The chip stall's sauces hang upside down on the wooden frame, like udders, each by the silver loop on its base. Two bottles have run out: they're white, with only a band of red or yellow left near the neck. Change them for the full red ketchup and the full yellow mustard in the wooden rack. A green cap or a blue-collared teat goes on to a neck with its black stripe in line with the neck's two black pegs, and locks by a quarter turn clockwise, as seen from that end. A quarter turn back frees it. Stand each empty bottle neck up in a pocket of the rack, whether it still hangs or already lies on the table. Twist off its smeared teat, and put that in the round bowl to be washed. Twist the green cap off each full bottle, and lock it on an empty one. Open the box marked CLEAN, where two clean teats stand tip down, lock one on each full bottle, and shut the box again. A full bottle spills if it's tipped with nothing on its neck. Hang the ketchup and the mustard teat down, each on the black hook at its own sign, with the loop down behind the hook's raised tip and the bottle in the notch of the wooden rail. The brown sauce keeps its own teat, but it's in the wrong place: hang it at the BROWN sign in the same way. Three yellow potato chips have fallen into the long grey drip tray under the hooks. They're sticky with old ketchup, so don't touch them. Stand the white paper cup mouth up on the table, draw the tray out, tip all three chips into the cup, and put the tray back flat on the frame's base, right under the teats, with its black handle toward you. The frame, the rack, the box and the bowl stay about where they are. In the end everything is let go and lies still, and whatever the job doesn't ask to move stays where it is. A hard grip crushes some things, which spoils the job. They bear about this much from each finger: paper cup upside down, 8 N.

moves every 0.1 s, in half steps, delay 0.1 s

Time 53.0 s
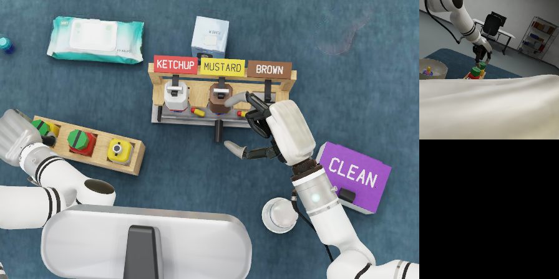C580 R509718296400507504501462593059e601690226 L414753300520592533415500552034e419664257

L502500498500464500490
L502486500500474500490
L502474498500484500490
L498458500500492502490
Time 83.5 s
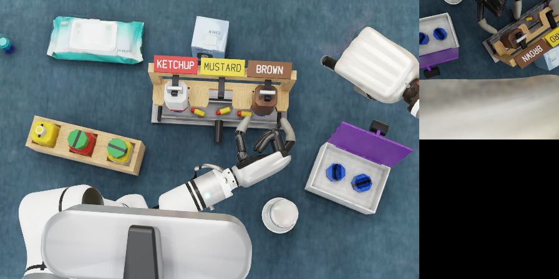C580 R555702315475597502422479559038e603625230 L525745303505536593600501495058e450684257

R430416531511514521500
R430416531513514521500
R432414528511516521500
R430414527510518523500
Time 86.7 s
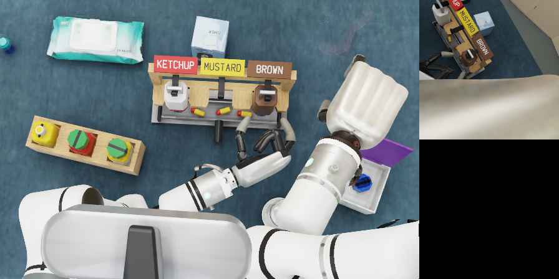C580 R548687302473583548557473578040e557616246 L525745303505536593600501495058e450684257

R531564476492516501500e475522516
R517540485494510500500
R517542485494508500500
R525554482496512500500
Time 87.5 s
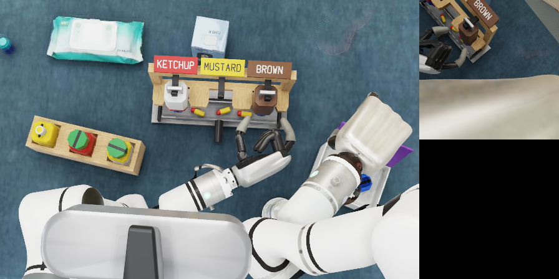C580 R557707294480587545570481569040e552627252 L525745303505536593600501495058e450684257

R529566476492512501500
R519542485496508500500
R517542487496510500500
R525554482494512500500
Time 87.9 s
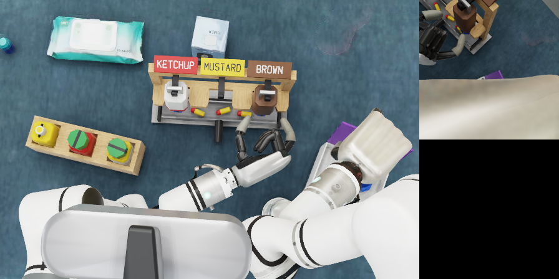C580 R561717291482588544575484564040e551633255 L525745303505536593600501495058e450684257

R529564476492514501500
R519542485496508500500
R517542487496508500500
R523554483496512500500
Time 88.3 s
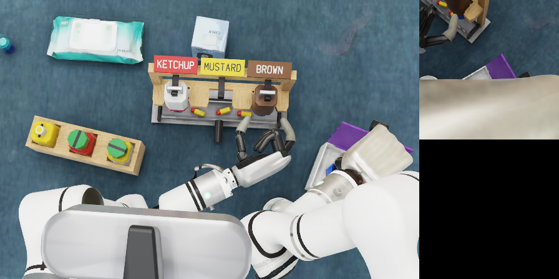C580 R566728287485590541580487558040e551641257 L525745303505536593600501495058e450684257

R527566476494514500500
R517542485496508500500
R517540487496508500500
R525554484494512500500
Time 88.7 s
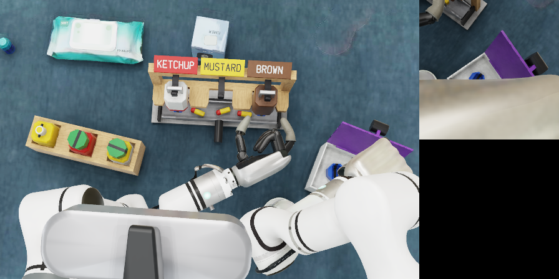C580 R570738283487591539584489552040e551649258 L525745303505536593600501495058e450684257

R529566478492514501500
R517542487496508500500
R517542485496506500500
R523554483496510500500
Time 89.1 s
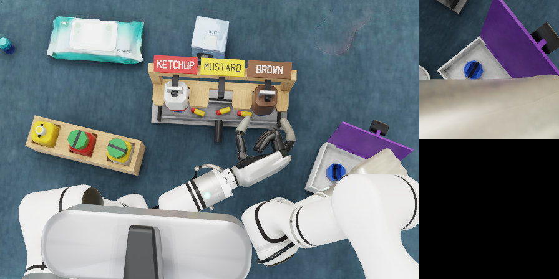C580 R574748280490593537588492546040e553657259 L525745303505536593600501495058e450684257

R525562478494512500500
R515540489496508500500
R510534493
R508536497
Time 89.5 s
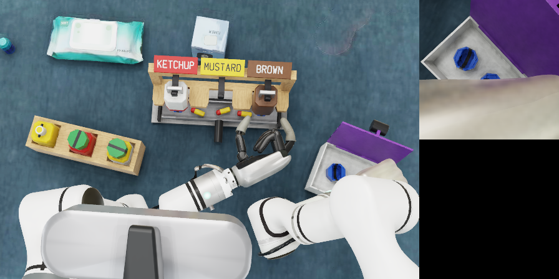C580 R578758277492594534591494540040e554664258 L525745303505536593600501495058e450684257

R506538496498502500500
R504530498e508530494
R502516500e508520496
R500514498
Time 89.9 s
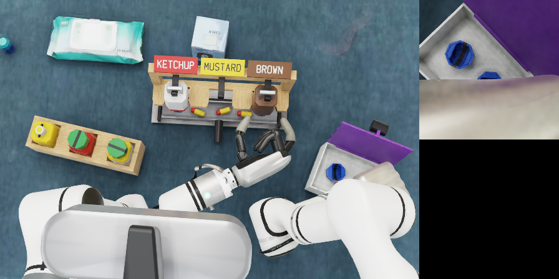C580 R579765276492594534592494539040e554670257 L525745303505536593600501495058e450684257

R500514502
R500516500
R502514502
R502514500
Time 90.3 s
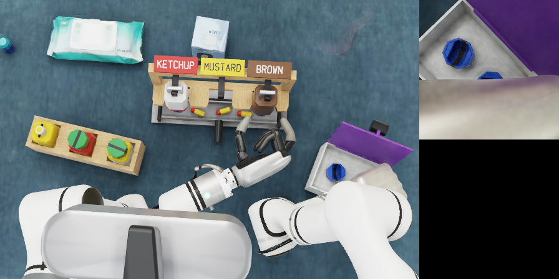C580 R579767276492594534592494539040e554672257 L525745303505536593600501495058e450684257

R500514500
R500510500
R500504502500500500460
R502502502500500500460
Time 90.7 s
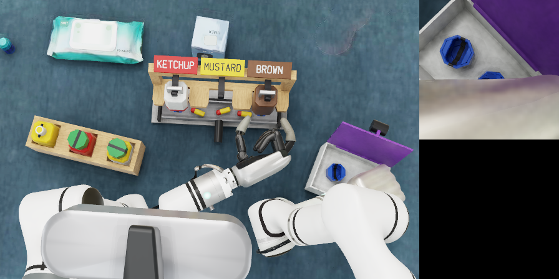C580 R579770276492594534592494539038e554674256 L525745303505536593600501495058e450684257

R500502500502500500469
R500500500502500500469
R500500500500498500469
hold
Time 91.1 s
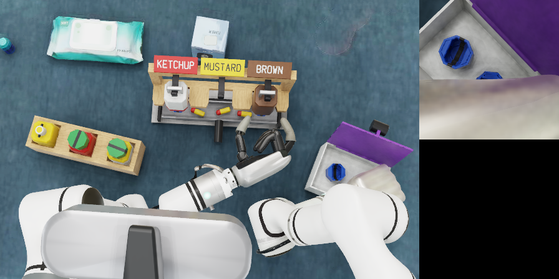C580 R579770276492594534592494539036e554674256 L525745303505536593600501495058e450684257

hold
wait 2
R500482500 L496502496502504502500
R500464500 L494504492506508504500
R500440504 L489504489508510505500
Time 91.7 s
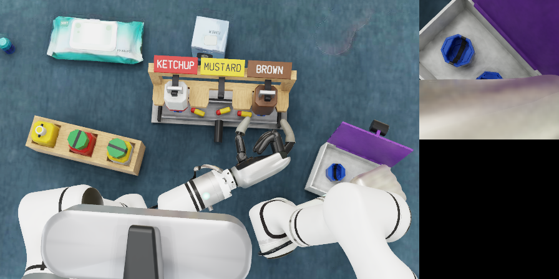C580 R579768276491594533592495540036e554672257 L525745303506535593600502493058e450684257

R500428504 L489504485508512505500
R500438504 L489502489508510505500
R472454506501494508490 L487502489510512507500
R446462505499488518490 L485504483515516509500
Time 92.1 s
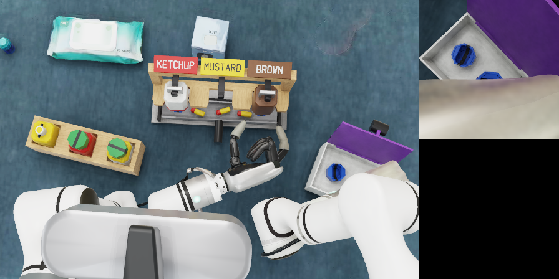C580 R578756276490594533591495540036e557663259 L523746300512530595599507485058e448684257

R454472507501490516490e518468503 L489504487510512505500
R450484507501488518490e522476501 L489504487508512505496
R438488506500484524490 L487504483512514507500
R448490507499488520490 L487504487510512507500
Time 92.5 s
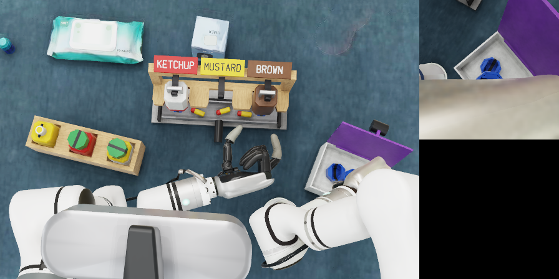C580 R567752276475592531587508548036e560656259 L521747297520523595596514476058e447684257

R449490513499486520490 L487504485510512507500
R437492518500480526490 L485504483515516509500e480500499
R459492515501488518490 L489504487508512505500e482500499
R465492522503486518490 L487504489510512507500
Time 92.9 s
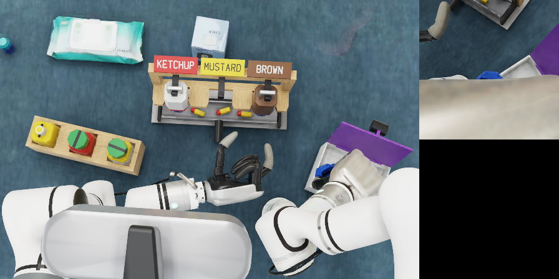C580 R556750279457586527579521557036e564650259 L518748293528516595593521469058e445684257

R454494533504480524490 L485506481515516509500
R448492535504478530490 L481508479515518511500
R450490529502478530490 L483506477515520511500
R449488519502478530490 L483504479517520511495
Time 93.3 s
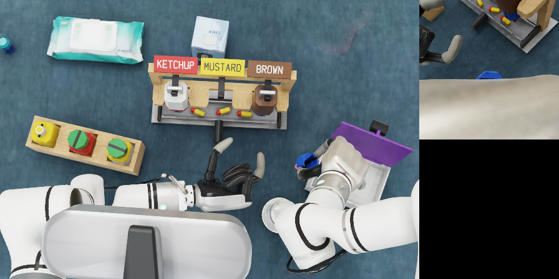C580 R547750284439577520565533568035e572647257 L515749290538510592587531461058e443684257

R447488513502478530490 L483506477517520511495
R446490503500478530490 L483506479517520511500
R444488500500480530490e555508478 L481506479515520511500
R444488496500480530490e553514477 L481506477515520511500
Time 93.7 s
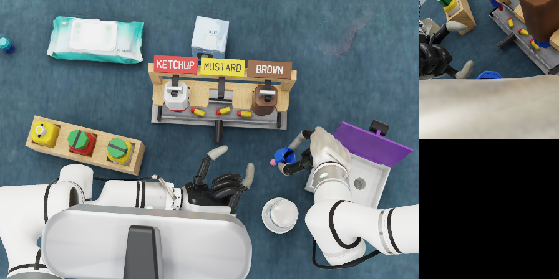C580 R536748286422561509545545577035e583645253 L511750285551502586578542453055e442682258

R448490495500482530490 L485506479515518509500
R468492496501488518490 L491504487510510505500
R474494498501490514490 L493502490508508503500
R470492498501490516490 L493502490506510506500
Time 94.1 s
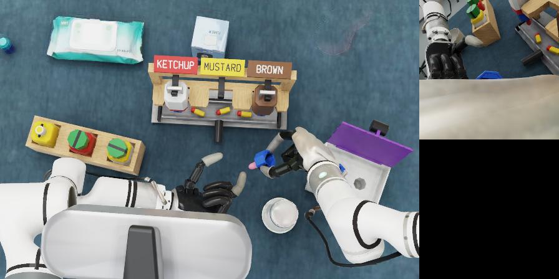C580 R526747284412547499527552581035e591647250 L509751282559498581570551450055e442681258

R474492500501492514490 L494502492506508506500
R478494501501492512490 L494500494504506504500
R484496501501494508490 L496502492502506502500
R486496501500496506490 L496502494504506502500
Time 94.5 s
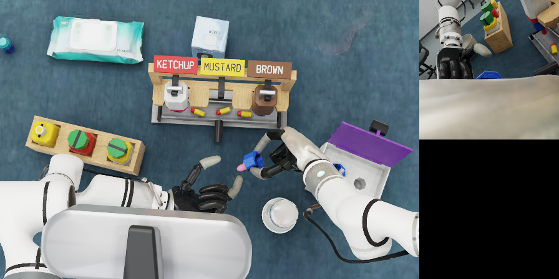C580 R522746284408538494517554582035e594649248 L507752280563497577566555449055e442680259

R484496499501494508490 L496502494504504502500
R484496499501494508490 L496502492502504504500
R486496501501496508490 L496502492502504504500
R488496501500496506490 L498502496504504502500
